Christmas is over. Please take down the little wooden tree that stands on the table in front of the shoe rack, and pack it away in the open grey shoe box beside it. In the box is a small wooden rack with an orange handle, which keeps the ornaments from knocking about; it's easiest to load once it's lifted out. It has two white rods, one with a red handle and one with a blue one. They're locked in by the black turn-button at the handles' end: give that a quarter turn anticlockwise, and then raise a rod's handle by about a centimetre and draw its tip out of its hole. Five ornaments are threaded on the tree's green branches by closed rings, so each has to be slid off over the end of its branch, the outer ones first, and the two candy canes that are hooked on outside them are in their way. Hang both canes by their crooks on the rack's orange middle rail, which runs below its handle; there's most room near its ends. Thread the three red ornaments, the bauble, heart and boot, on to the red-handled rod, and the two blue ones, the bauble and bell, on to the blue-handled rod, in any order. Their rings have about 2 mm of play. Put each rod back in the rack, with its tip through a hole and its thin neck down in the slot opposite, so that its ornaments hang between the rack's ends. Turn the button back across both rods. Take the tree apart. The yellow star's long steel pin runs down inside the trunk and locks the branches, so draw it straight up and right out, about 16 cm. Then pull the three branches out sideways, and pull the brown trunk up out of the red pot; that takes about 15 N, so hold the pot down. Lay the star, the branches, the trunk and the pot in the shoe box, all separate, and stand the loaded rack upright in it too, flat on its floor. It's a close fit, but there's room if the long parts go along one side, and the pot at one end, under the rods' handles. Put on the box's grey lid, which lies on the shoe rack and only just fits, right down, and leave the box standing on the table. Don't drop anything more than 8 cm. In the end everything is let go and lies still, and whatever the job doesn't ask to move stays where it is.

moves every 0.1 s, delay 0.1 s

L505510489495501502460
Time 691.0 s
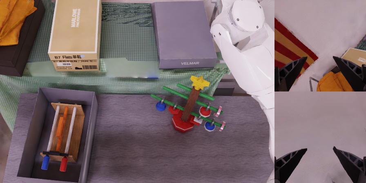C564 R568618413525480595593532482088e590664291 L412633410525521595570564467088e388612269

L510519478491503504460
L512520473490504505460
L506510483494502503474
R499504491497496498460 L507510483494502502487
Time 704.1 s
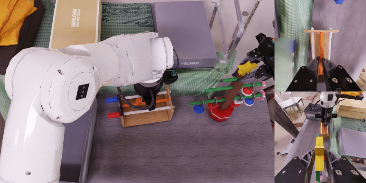C564 R568682345437577490485501599022e600608277 L505720347499600501515501401017e465604303

R498505502500499501523 L499500499500500501527
R498502500500499501523 L500500498499500500508
R500502499499499500519e497498502
R502505497
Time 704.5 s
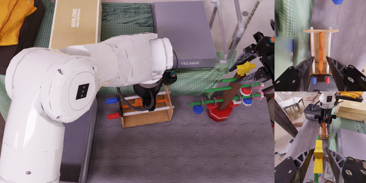C564 R567682347436576490484499599043e599608279 L505720347499600500515500401044e465605303

R503506496
R503506496
R502505496
R501503498 L499490500
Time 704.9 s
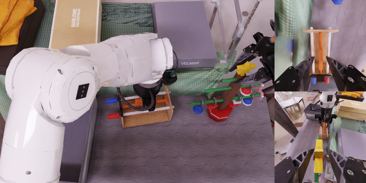C564 R567683346437577489483500599043e599608279 L505720347499600500515500401044e465604302

R501502499 L498479500500501500500
R511490501500506500500 L490480501501507500500
R521479503500511500500 L483487499501512500500
R516482502501508500500 L486494498500508500500e487493498
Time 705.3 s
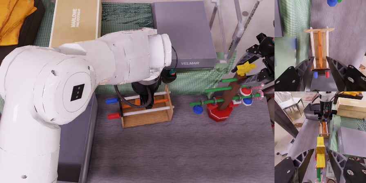C564 R571680346436577493491501600043e600607277 L502715346499600500505500400044e463600301

R516482502501508500500 L484496498500509500500e486494498
R521478502501512501500 L480497497500513499500
R523486494502514506500e514497474 L475497496500515500500
R519497486503513511500e521505467 L475496496500515500500
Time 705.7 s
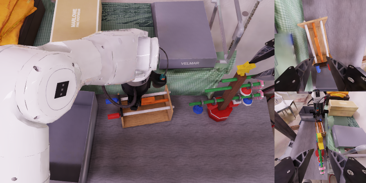C564 R578673346434575504506499600043e604607268 L494714345499600500487500401044e457597299

R518507478502513513500 L475496496500515500500
R516507477502513515500 L474496496500515500500
R513508478503513515500 L484496498500530500500
R512509480503513514500 L494497499499544500500
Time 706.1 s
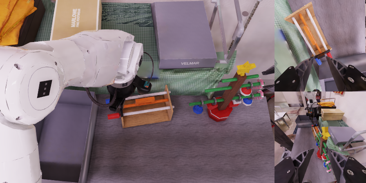C564 R585676337423561520525499597043e612613253 L485713344499600501456500410044e453594297

R508511484504514513500 L499498500499548500500
R506513487505515512500 L499499500500548501500
R502516489505514511500 L500499500500548500500
R502520491505515510500 L501499499499549500500
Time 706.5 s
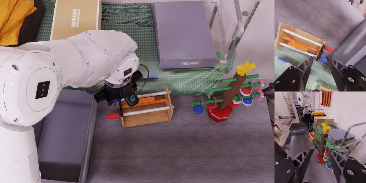C564 R587681332420544540544497590043e616618240 L485713344499600501407499463044e453593297

R499521493505516509500 L500499500499527500500
R498523492504516509500 L501500500500506500500
R497522493505515509500 L501500500
R498523493505515509500
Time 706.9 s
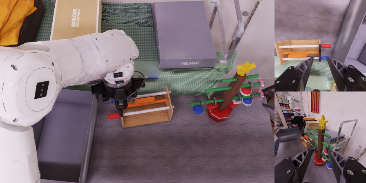C564 R587690330427530562564496577043e615616237 L485712344498600501401498486044e453593297

R498522495505516508500
R498524496504516508500
R500524499503516507479
R504524503502517506479e506521497
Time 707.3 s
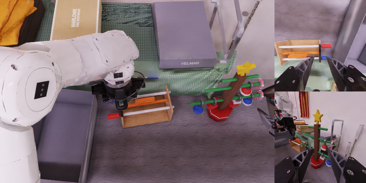C564 R588698330442517580581498559036e616620237 L485713344498600501401498486044e453593297

R508523508502517503487e505522496
R510521513502518502500
R510518514501517502500
R508516511500514502500
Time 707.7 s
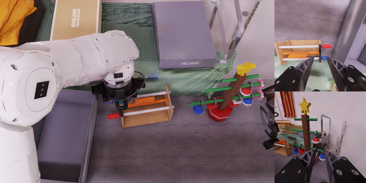C564 R593707334464514592593499536023e618627237 L485713344498600501401498486044e453593297

R507514509500511501500
R503509505500506500500
R503507504500505500500
R505507505500506500500
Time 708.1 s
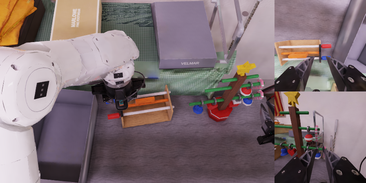C564 R596711337475514596597499525023e619632238 L485712344498600501401498486044e453593297

R503508505499505501500
R503507504499504500500
R504505505500505500500
R503504505501505500500
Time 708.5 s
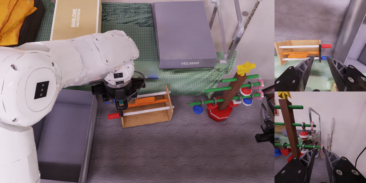C564 R597714339482515597598500518023e619634238 L485712344498600501401498486044e453593297

R503504505501504500500
R502503504500503500500
R502501503
R500498502
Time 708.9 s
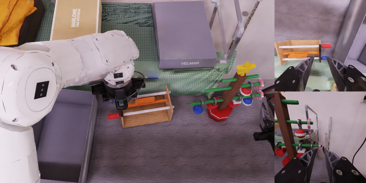C564 R598716340487515598599500514023e619636239 L485712344498600501401498486044e453593297

R500498501
R500498501
R500498501
hold
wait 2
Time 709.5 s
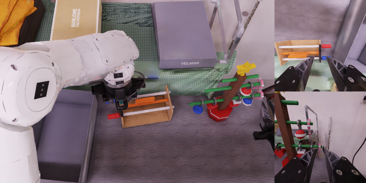C564 R598715340487515598599500514023e619637239 L485712344498600501401498486044e453593297

hold
R499498509 L501507501
R497496518500499501500 L501513502500499499500
R496496522 L501518500
R497498520 L500519500
R498499514 L500513500499500500460
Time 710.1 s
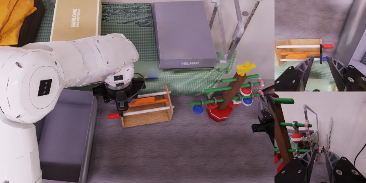C564 R597714347486515598599500515023e619639239 L486718345500600501401500485044e453595299

R499500510 L500506499499500500460
R500501505500500500477 L500502499500500500470
R500501502500500500477 L499501499500500500490
R501501500500500500489 L499501499499500500495
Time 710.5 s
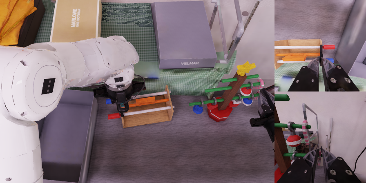C564 R597714350485514598599500515006e619641240 L486719345500600501401500485006e454597300

R501501500500500500495 L499501499499500500495
R500501500500500500495 L499501499500500500495
R500501500500500500495
L500502499
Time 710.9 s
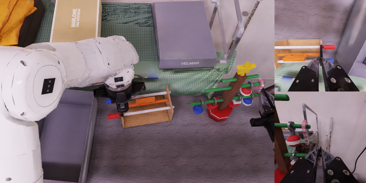C564 R597714350486514598599500515006e619641240 L486719345500600501401500485006e454597300

L500504499
R507500501 L499504499499485500495
R515500502 L499503499499470500495
R520500489 L500503499500465500495
R520500475 L500504499500465500495
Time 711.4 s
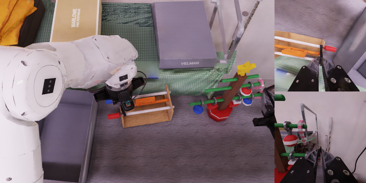C564 R601713349485513598599500515006e619639240 L486719345500600501412500452007e454597300

R502501467 L500503499500467500495
R485499468 L500503499500468500495
R483499479 L501503499500479499495
R479498488 L501503500500484499495
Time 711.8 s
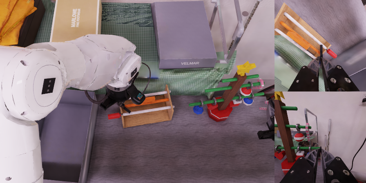C564 R599713338485514598599500515006e619634238 L486719345499600501440500420006e453597300

R470495492 L501503500500480499495
R462494492 L501503500500477499495
R476497494 L501503500500486499495
R476497495 L501503500500487499495
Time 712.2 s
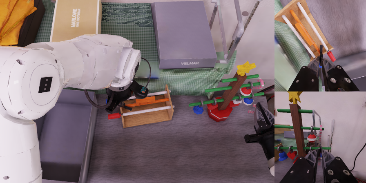C564 R587710336485514598599500515007e619633238 L486719345499600501463500407006e452598300

R470496494 L501503500500480499495
R461494493 L502503500500477499495
R475496495 L502503500500487499495
R475496495 L501503501500487499495
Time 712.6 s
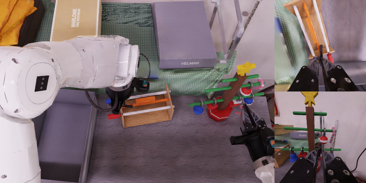C564 R576709335485514598599500515007e619635238 L486719345499600501488500401006e451598301

R470495494 L501503501500480500495
R461493493 L502503501500477500495
R475495496 L502503501501487499495e492506504
R475495496 L501503501501497499535e493504503
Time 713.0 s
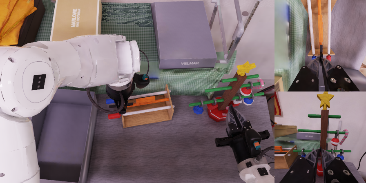C564 R565707333485514598599500515007e619639239 L486719345499600500515501401006e450599302

R470494495 L501503501500500499535
R461492493 L501502500500500499526
R475494495 L501500501500500499507
R475494496
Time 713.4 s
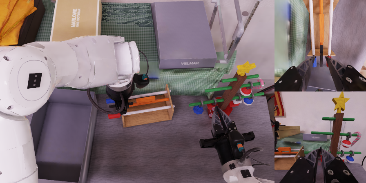C564 R554705332485514598599500515007e619646241 L486720345499600501515501401040e448600302

R469495495
R461492493
R475495495
R475495498497500501494 L500492500
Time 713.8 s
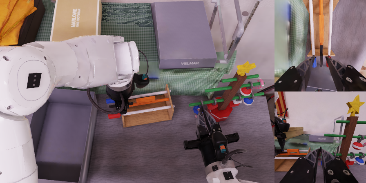C564 R543703330485514598599500515007e617656243 L486720345500600501515501401040e448600302

R469495501496500499495 L499483500
R469491502497500501495 L499482501
R476495513491500500495e490519521 L490492507495500500484
R478497525485500499495e488516530 L482501512490500499484
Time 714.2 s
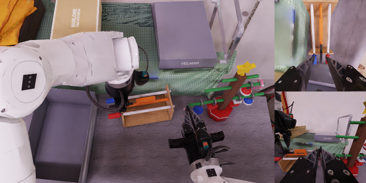C564 R533704332487526596599499514007e614665247 L485715344500600496514496401034e448599301

R484490520493499500495 L486503512494499499491
R486489518494500500494 L487506510493499499500
R487499518489500498494 L485507510490500498500
R486493522491500499495 L483509513492499499500
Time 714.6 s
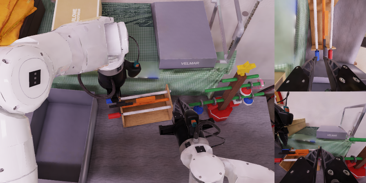C564 R527703340487541590599500514007e610669256 L479716349502599484514484402025e447604304

R493494514496500499495 L491506507496499500500
R494495511497500499495 L497503502
R494499510495500499495
R494497511495500499495
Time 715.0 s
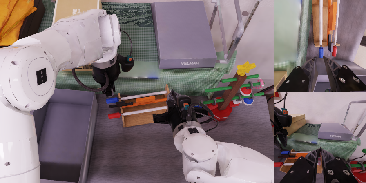C564 R524702345487549586599500515007e606672263 L477718351503598481515480403025e447608307

R496498509496500499495
R496497508497501500495
R496498507497501500495
R496498507497500499495
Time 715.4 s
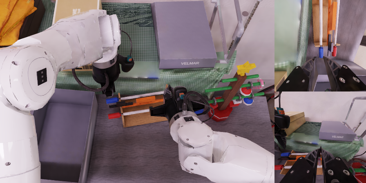C564 R522702348488554583599501514007e603674267 L477718351502598481515480403025e448608307

R497499507497500499495
R498499506
R499499503
hold
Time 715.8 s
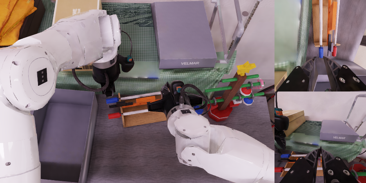C564 R521702350488556582599500514007e602675269 L477718351502598481515480403025e448608307

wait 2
R501505501
R502511503499499500495
R502520502
R503523501
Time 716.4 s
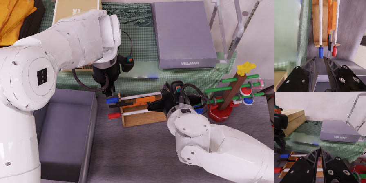C564 R522705351487556582599501515007e602675269 L477718351502598481515480403025e448608307

R501527499
R501527499
R500527498
R499526498
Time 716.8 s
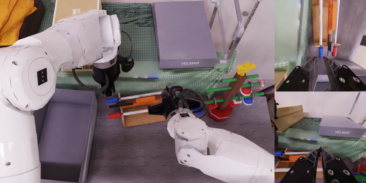C564 R522714352488556582599500515007e602677267 L477718351502598481515480403025e448608307

R499521499
R500516500
R500508500500500500514
R499504499500500500508
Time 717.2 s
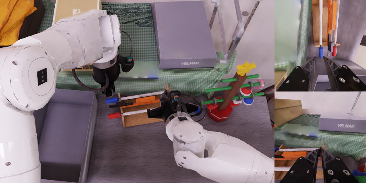C564 R522720352488556582599500515008e601678266 L477718351502598481515480403025e448608307

R499502499500500500505
R500502499
hold
hold
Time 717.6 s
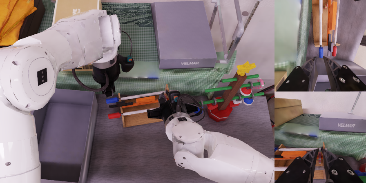C564 R522720352488556582599500515014e601678266 L477718351502598481515480403025e448608307

hold
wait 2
R504489483501500500500
R507477467502500500500
R507480468508499502500
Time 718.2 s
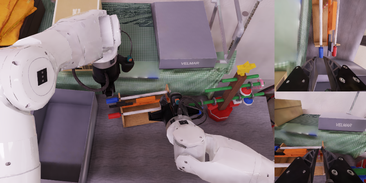C564 R523717346489555583599500514014e603677263 L477718351502598481515480403025e448608307

R508488478514498503500
R510499480515499503500
R510500482516499503500
R509502482516499503500
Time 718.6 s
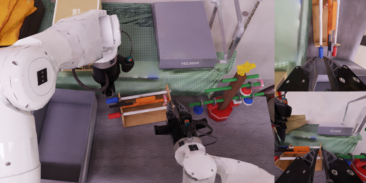C564 R526711339485532594599501515014e609673254 L477718351502598481515480403025e448608307

R511503484516499502500
R513502485515500502500
R516501487515500502500
R522499491512500502500
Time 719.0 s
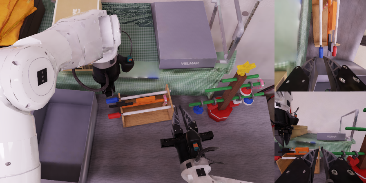C564 R531709333484506598599501516014e611671248 L477718351502598481515480403025e448608307

R529499495509500501500
R534495501507500500508
R536494504504500499508
R529493504502500499505
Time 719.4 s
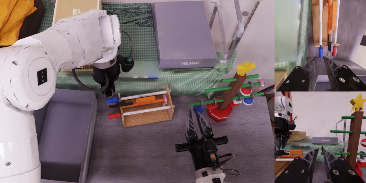C564 R543708332483496599599501517021e614664245 L477718351502598481515480403025e448608307

R529492506
R533491508
R537489510
R523493507
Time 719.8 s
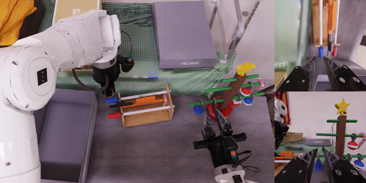C564 R556705334483496599599501517021e617654243 L477718351502598481515480403025e448608307

R523492507
R529491508
R538489510
R523492506
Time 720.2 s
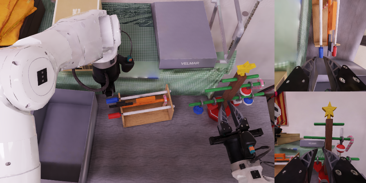C564 R566702336483496599599501517021e619645240 L477718351502598481515480403025e448608307

R523492506
R529491508
R535489509
R523492506
